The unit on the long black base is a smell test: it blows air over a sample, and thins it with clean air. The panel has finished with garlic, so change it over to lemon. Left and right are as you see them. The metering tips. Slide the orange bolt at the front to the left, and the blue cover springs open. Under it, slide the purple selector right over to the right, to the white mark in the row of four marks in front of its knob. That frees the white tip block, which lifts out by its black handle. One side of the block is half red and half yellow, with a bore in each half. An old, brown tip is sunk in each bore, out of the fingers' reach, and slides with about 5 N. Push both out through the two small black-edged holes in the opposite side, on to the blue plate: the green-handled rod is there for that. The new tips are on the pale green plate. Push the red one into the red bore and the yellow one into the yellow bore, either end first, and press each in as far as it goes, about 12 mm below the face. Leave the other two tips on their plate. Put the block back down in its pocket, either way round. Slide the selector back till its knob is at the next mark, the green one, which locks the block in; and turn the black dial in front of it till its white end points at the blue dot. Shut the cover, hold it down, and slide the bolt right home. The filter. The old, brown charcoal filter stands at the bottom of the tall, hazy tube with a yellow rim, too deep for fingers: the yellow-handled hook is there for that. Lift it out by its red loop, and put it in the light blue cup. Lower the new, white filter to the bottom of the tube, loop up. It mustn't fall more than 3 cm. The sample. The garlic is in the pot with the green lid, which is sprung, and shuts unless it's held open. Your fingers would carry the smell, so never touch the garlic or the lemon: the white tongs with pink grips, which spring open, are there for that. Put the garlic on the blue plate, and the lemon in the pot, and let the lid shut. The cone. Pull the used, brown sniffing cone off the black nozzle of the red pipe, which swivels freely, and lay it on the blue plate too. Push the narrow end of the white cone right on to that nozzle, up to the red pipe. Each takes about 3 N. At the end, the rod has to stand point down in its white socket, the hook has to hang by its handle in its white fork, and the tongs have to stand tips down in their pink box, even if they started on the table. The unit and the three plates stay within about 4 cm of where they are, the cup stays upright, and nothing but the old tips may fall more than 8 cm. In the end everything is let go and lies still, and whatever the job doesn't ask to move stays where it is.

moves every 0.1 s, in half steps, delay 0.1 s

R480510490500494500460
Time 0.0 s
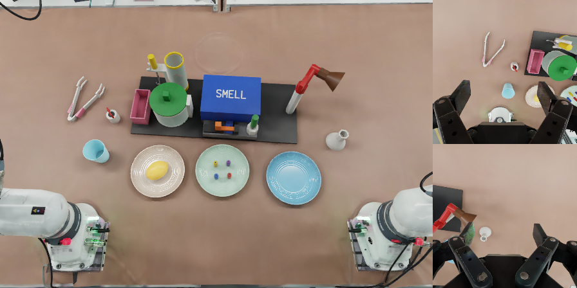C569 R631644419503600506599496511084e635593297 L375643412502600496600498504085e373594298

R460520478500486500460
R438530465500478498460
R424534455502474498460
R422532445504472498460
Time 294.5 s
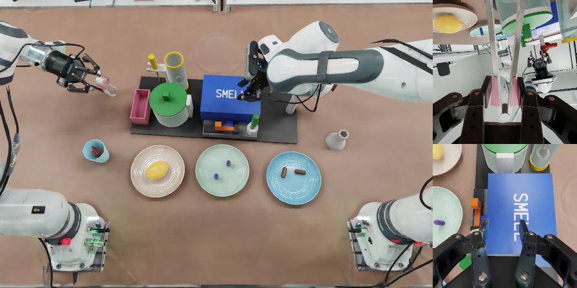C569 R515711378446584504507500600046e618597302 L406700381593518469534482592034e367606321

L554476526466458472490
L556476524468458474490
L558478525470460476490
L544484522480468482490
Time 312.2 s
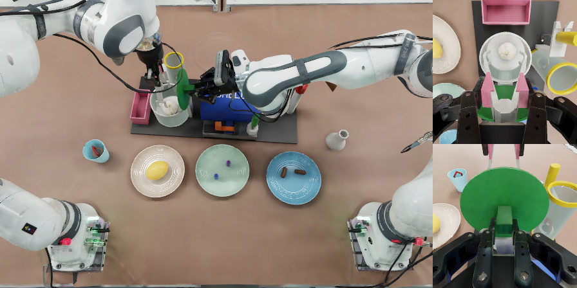C569 R473712381412547506507501600023e626642350 L450700383499600498506502600049e385593291

R528504498 L498578506
R528504498 L496574504
R528504498 L496552504
R528504498 L496544504
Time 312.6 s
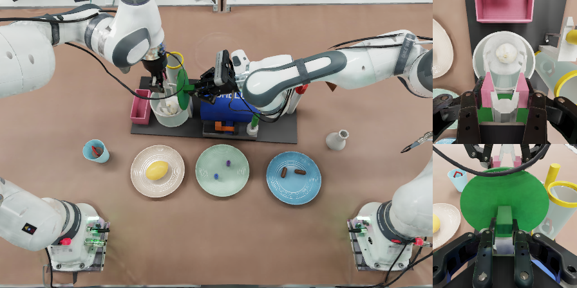C569 R473712381412547506507501600023e626642350 L450711384499600498506502600049e387594295

R528504498 L496538504
R528504498 L494528504
R528504498 L494528502
R528504498 L494526504
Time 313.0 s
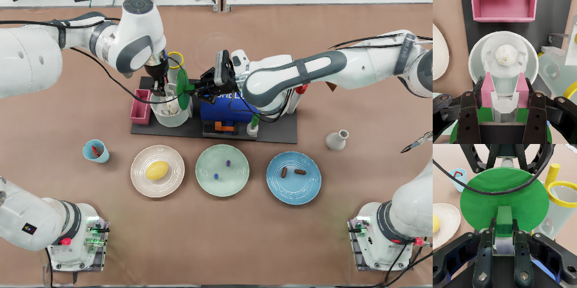C569 R473712381412547506507501600023e626642350 L450715384499600498506502600049e388595297

R528504498 L494524504
R528504498 L496520504
R528504498 L496520504
R528504498 L496520504
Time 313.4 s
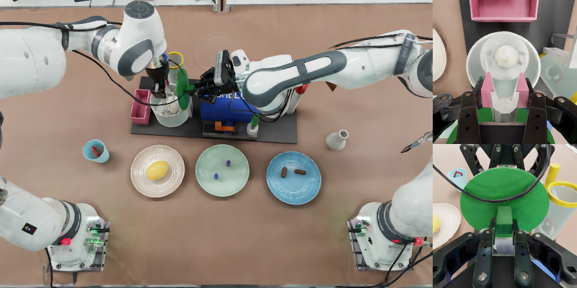C569 R473712381412547506507501600023e626642350 L450718384499600498506502600049e388596298

R528504498 L496522502
R528504498 L494522502
R528504498 L494516502
R528504498 L494510502
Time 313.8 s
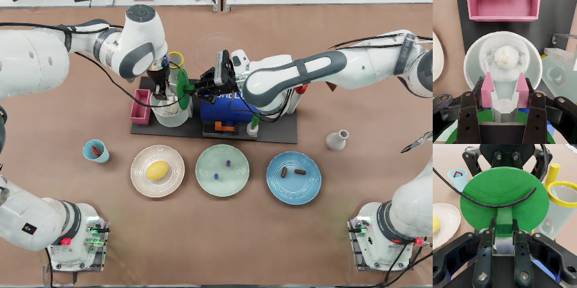C569 R473712381412547506507501600023e626642350 L450721384499600498506502600049e389596300

R528504498 L496504504
R528504498 L496502504
R528504498 L494500502
R528504498 L494500500
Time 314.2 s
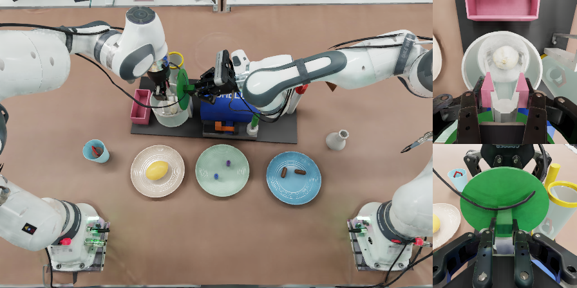C569 R473712381412547506507501600023e626642350 L450722384499600499506501600049e389596300

R528504498 L494500500
R528504498 L494498500
R528504498 L494498500502500498460
R528504498 L494498500502500498460
R528504498 L494498500502500498460
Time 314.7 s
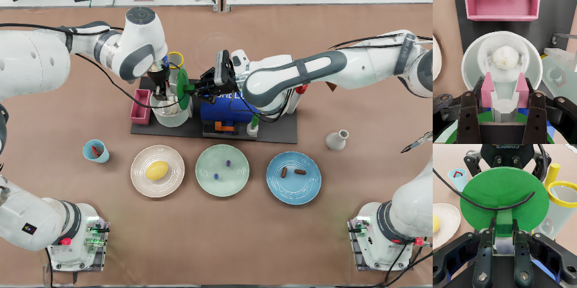C569 R473712381412547506507501600023e626642350 L450722384499600499506501600044e389596300

R528504498 L494498500502500498460
R528504498 L496498500502500498460
R528504498 L496498500502500498460
R528504498 L498498500
